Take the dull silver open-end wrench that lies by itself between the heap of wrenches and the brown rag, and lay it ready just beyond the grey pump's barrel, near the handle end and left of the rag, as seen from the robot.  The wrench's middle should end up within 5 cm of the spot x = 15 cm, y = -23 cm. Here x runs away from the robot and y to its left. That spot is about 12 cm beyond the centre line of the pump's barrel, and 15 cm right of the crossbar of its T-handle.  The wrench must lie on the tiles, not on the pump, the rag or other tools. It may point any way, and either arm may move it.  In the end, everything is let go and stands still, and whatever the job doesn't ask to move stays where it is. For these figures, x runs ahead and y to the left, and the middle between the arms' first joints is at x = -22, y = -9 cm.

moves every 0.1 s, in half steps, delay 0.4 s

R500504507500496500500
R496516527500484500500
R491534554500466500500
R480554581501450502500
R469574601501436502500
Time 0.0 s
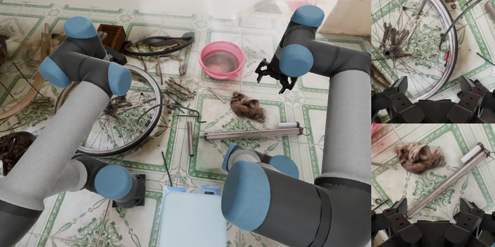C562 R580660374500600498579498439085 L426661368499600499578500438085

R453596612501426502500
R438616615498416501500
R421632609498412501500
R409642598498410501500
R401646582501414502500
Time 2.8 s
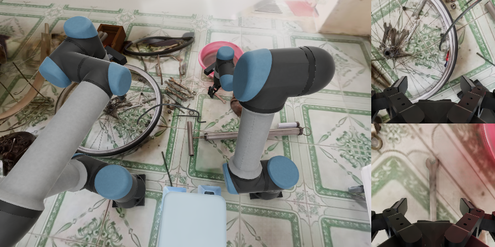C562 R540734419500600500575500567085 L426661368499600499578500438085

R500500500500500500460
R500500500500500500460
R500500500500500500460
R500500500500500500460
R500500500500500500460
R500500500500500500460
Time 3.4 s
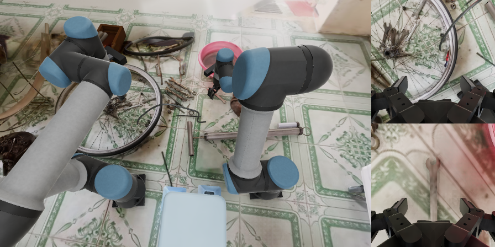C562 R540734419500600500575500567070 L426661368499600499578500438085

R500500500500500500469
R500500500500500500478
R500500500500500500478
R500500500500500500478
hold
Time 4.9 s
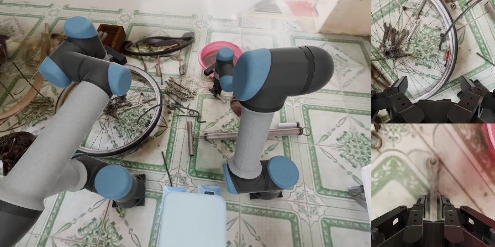C562 R540731419500600500575500567022 L426661368499600499578500438085

R501492504
R501492504
R501494504
R499496503
hold
hold
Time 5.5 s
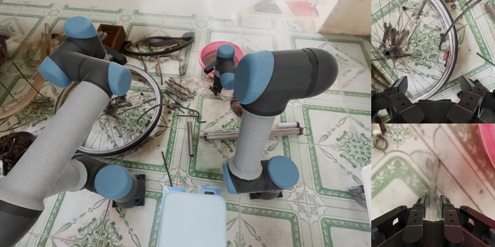C562 R540728419500600500575500567022 L426661368499600499578500438085

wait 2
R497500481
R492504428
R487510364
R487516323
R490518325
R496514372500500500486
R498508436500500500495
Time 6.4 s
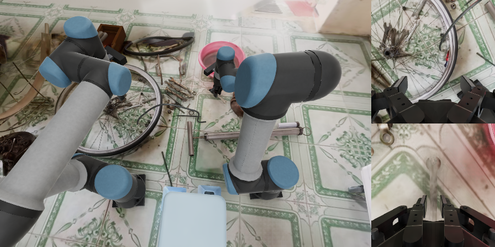C562 R539728408500600500575500567022 L426661368499600499578500438085

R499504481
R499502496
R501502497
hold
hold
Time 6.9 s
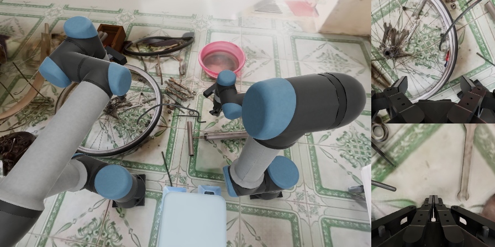C562 R538730384500600501575500567001 L426661368499600499578500438085

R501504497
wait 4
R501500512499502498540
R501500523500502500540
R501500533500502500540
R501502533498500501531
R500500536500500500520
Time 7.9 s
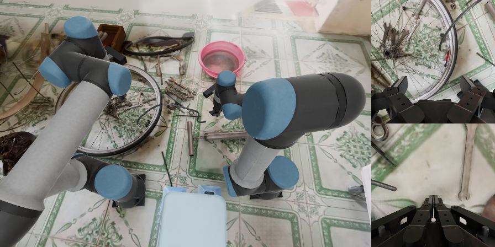C562 R538730384500600500575500567001 L426661368499600499578500438085

R500500536500500500508
R500498536
R500498529
R501498526
R501500526
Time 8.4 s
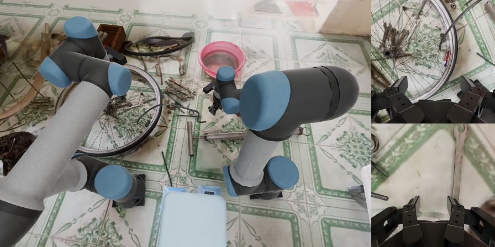C562 R538731391500600500575500566045 L426661368499600499578500438085

R501500530
R500500529
R501498526
R501498523
R503498522500502500500
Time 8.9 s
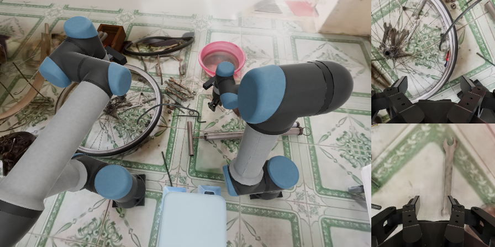C562 R538731397500600500575500566045 L426661368499600499578500438085

R502500521
R501500519
R501500516
R500498514
R502498513
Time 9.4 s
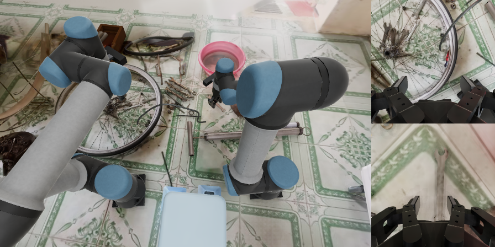C562 R538731402500600500576500565045 L426661368499600499578500438085

R502498513
R501500512
R500500510
R499502506
R501504504
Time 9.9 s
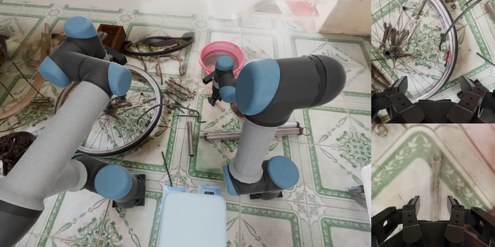C562 R538731405500600500576500565045 L426661368499600499578500438085

R499506503
R501506502
R501504502
R501506502
R500506500
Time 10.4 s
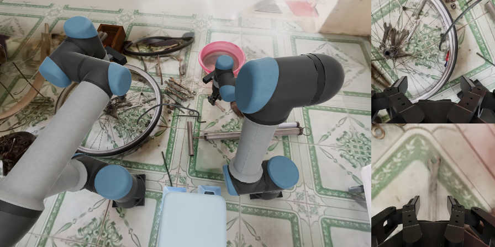C562 R538731406500600500576500565045 L426661368499600499578500438085

R500506500
R500506500
R500506500
R500506500
R500506500
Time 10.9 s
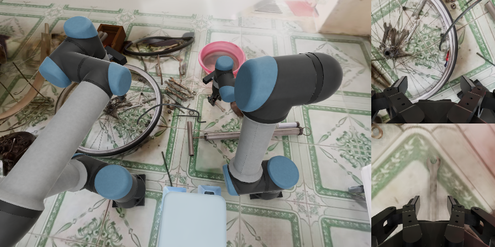C562 R538732406500600500576500565045 L426661368499600499578500438085

R500506500
R500504500
hold
hold
hold
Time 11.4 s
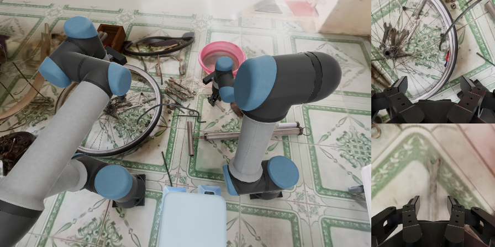C562 R538733406500600500576500565045 L426661368499600499578500438085

R500502500500500500460
R500502500500500500460
R500500500500500500460
R500500500500500500470
R500500500500500500478
R500500500500500500478
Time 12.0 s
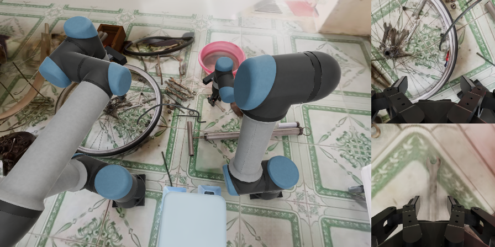C562 R538734406500600500576500565030 L426661368499600499578500438085

R500500500500500500478
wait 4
R500488500
R500476500
R500466500
R499462503
R499472503
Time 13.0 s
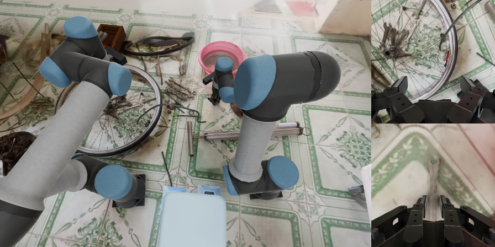C562 R538734406500600500576500565022 L426661368499600499578500438085

R499482506
R499492506
R499492506
R501494504
R501494504
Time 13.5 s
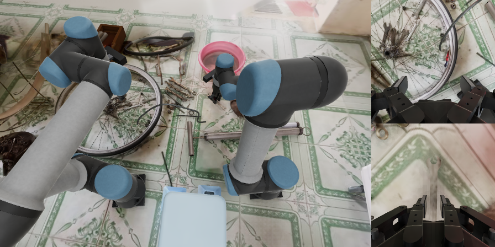C562 R538728405500600499576500565022 L426661368499600499578500438085

R499494503
R499496503
hold
hold
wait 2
R499504474
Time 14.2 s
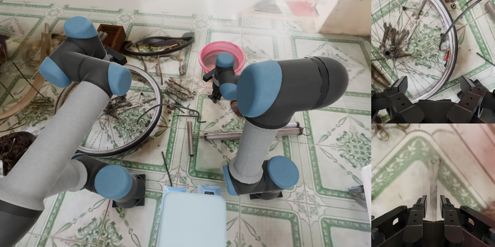C562 R538728406500600500576500565022 L426661368499600499578500438085

R497512413
R498520359
R498518366
R500510425
R499502477
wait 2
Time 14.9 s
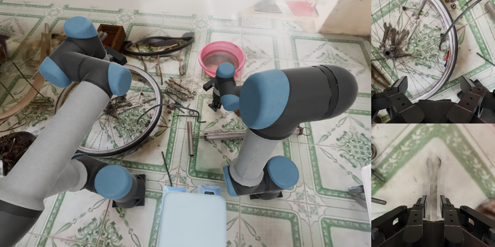C562 R538730387500600500576500565022 L426661368499600499578500438085

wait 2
R501510497
R500520500
R500522500
R499516498
R501508497
R501506497
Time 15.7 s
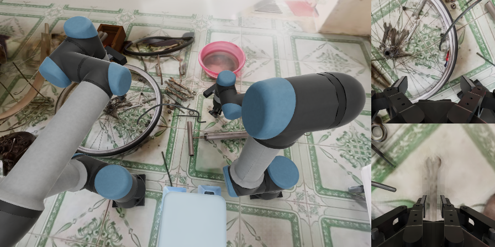C562 R538732384500600500576500565022 L426661368499600499578500438085

R501504497498500501523
R501504497498500501523
R501500497497500499523
R502498499499500498517
R502484499500500500519
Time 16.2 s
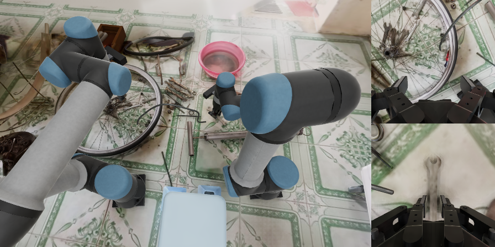C562 R538733384500600501576500565022 L426661368499600499578500438085

R500474500501500502515
R500464500500500500514
R499466503
R499470503
R499470503501500502525
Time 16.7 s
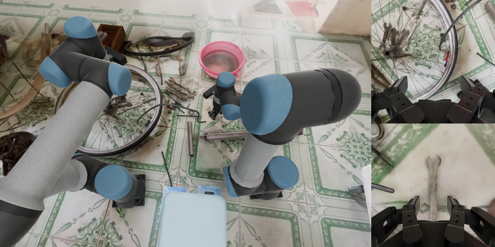C562 R538731384500600500576500565057 L426661368499600499578500438085

R499466503501500502525
R499462506501500502525
R499462506502500499513
R498462504
R499474503
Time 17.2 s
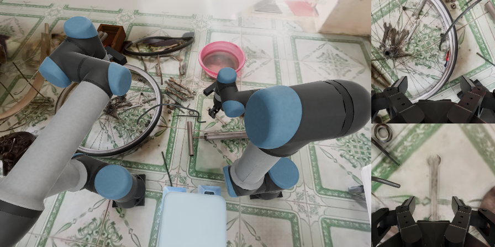C562 R538725383500600499576500565072 L426661368499600499578500438085

R499486503
R499496503
R499496503
R499496503
hold
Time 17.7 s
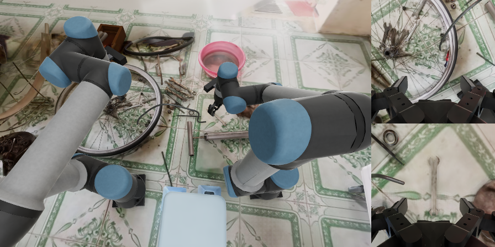C562 R538719383501600500576500565084 L426661368499600499578500438085

hold
hold
hold
hold
hold
hold
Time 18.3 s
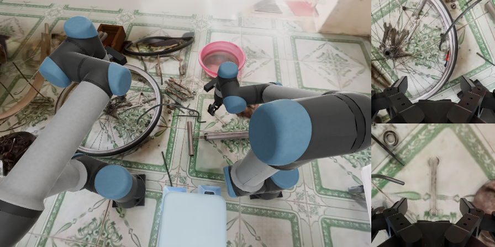C562 R538719384501600500576499565084 L426661368499600499578500438085

hold
hold
hold
hold
hold
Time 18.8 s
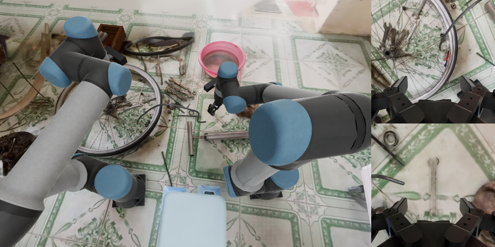C562 R538718384501600500576499565084 L426661368499600499578500438085

hold
hold
hold
hold
hold
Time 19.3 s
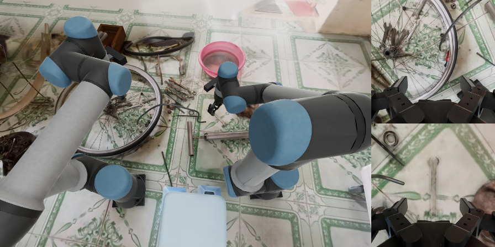C562 R538718384501600500576499565084 L426661368499600499578500438085

done
